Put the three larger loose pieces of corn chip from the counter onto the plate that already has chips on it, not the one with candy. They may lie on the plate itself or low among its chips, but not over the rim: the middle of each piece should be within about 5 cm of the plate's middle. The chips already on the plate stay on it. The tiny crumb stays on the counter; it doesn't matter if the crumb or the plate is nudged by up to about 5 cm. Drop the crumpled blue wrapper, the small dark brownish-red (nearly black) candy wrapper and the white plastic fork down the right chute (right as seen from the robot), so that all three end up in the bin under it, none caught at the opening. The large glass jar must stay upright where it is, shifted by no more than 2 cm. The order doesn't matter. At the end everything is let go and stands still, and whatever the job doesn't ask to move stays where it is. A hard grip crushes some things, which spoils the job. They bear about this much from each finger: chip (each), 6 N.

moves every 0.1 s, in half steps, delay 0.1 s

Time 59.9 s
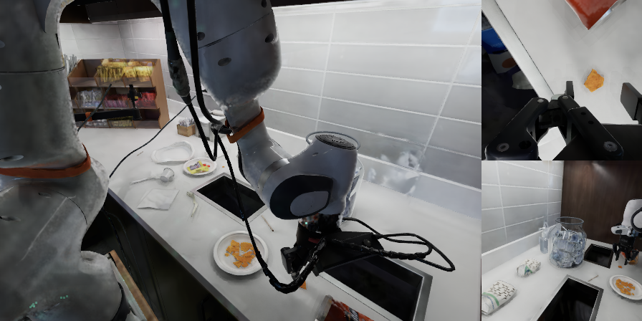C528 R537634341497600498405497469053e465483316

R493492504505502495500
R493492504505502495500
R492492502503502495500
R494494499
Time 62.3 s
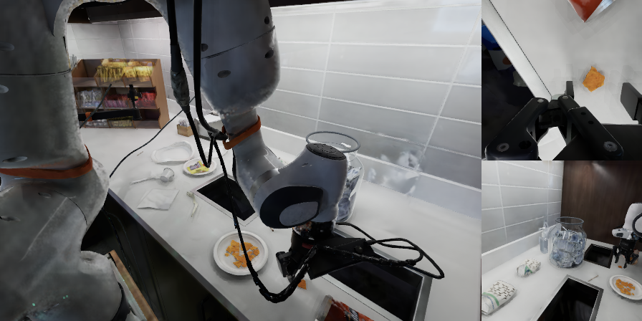C528 R535638343500600501405500469053e467484316

R511516493
R506514492
R505512493
R505508493496498499484
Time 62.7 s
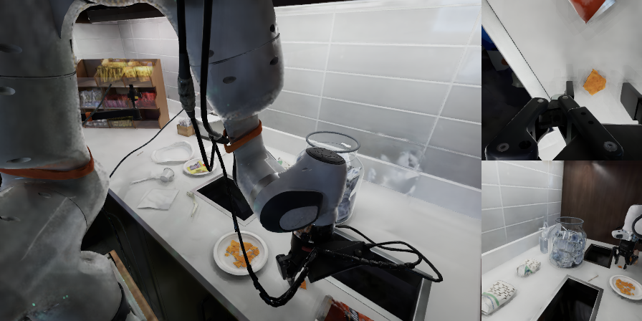C528 R535640342500600502405500469053e469484316

R505506493496498499484
R507504494498500498487
R507504494
R507504494
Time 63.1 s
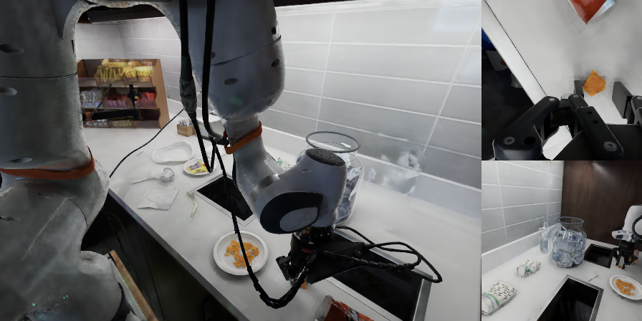C528 R535640342500600501405500469037e469485316

R505504495
R504502499
hold
R501500504
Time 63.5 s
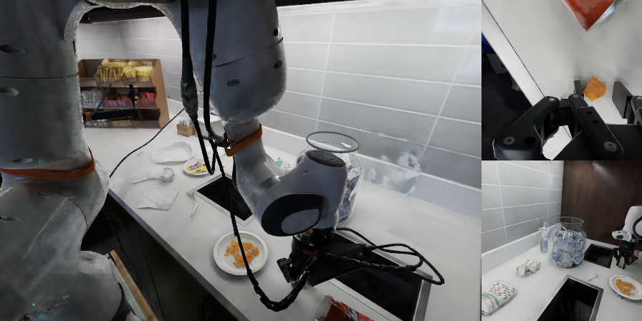C528 R536641341500600501405500469037e470485316

hold
hold
hold
hold
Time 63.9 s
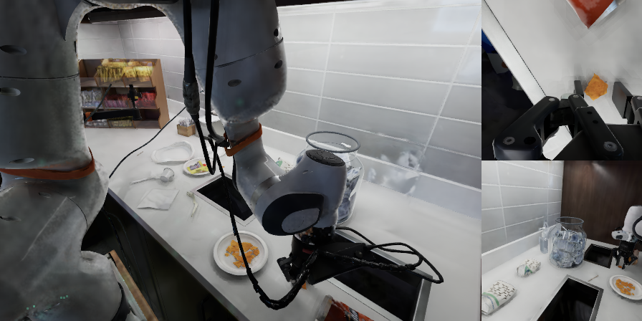C528 R536641342500600500405500469037e470485316

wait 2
R500502500
R500506500
R500506500
R500508500
R500506500
R500504500
R500504500500500500487
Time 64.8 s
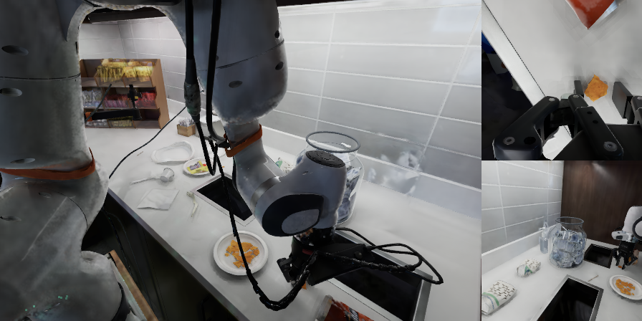C528 R536641341500600500405500469037e470485316

R500504500500500500487
R500506500500500500490
R498500498
hold
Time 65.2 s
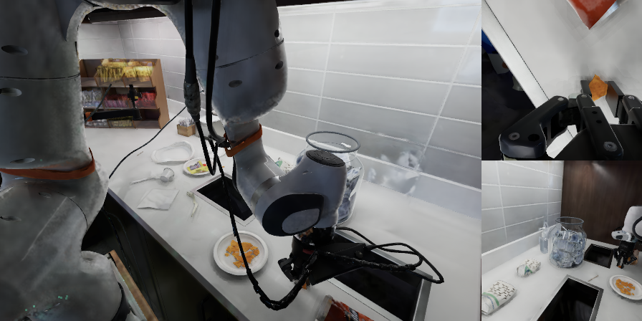C528 R536641342501600500405501469024e470485316

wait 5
R498492498
R498484498
R496470501
R494456501
R487444505
R479436507
R477446505
R476460501
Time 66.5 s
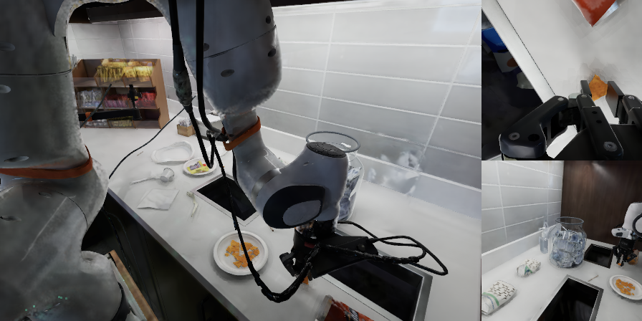C528 R537636342502600500405502469024e467483316

R475474499
R477482499
R483486498
R491488498
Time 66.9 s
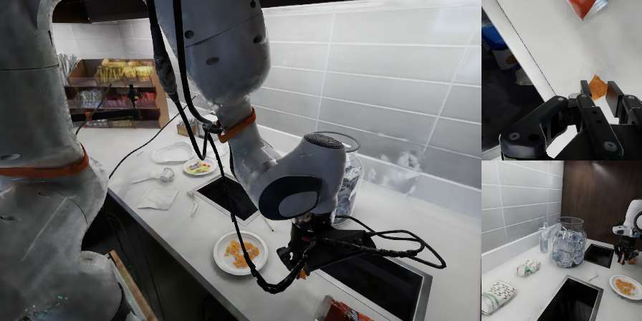C528 R535633343501600500405501470024e462482316

R497492497
hold
hold
R502504500
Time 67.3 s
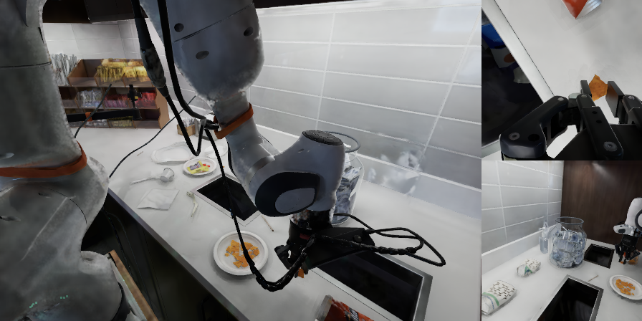C528 R534632342500600500405501469024e460481316

R502504502
R502504502
R502504502
R502504502
R502504502
R502504502
R502504502
R484504510
R467504518
R443504527
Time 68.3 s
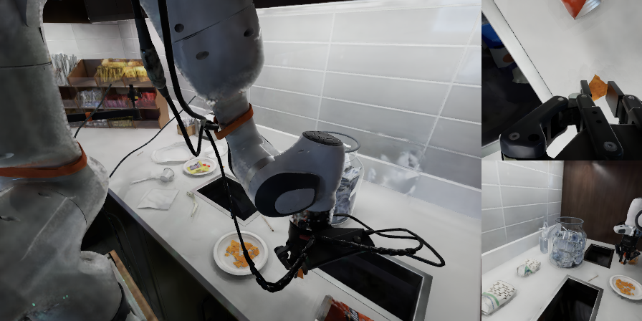C528 R533632343500600500405500469024e460481316

R427500533500504500500
R420496536499506496500
R418490539499508494500
R416488537500508492500
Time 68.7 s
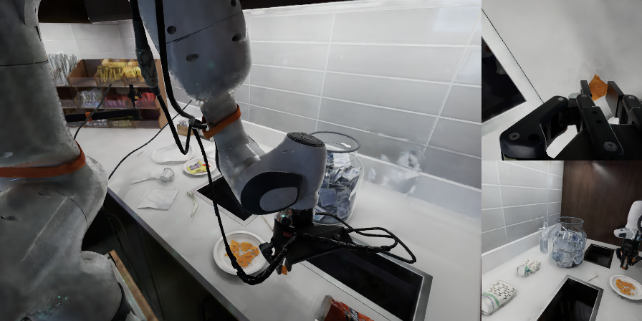C528 R523634347497600500405497468024e458480317

R418486535500508492500
R417486533500508492500
R419486532500508492500
R419488532500508492500
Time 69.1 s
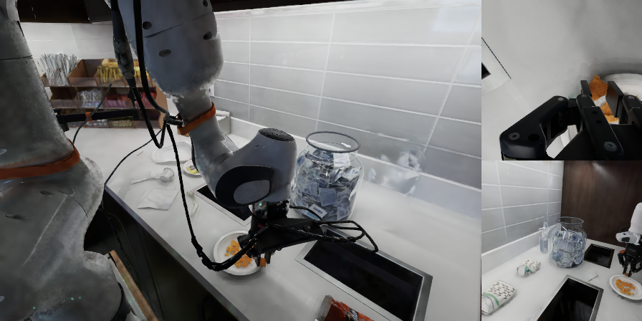C528 R511634353496600500405496470024e451479318

R423488532502508491500
R444488523502506491500
R453488519502506491500
R463488517500506492500
